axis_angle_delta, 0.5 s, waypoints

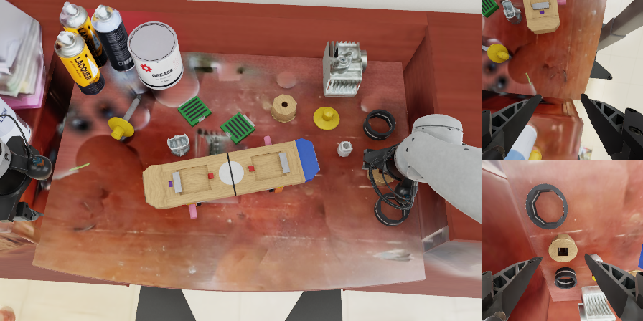R 466 -313 75, 26 -3 -96, 11 99 0, 81. L 333 376 186, 0 -7 -100, -99 -13 1, 75. Camera 103 -12 972, 38 2 -93, 6 -100 0

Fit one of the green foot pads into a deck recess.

right position: 0.0 0.0 0.0; rotation: 0.39 -0.04 -0.92 0.1; gripper: 8.0
left position: 15.7 -1.9 -0.9; rotation: 0.72 -0.05 -0.70 34.2; gripper: 7.6
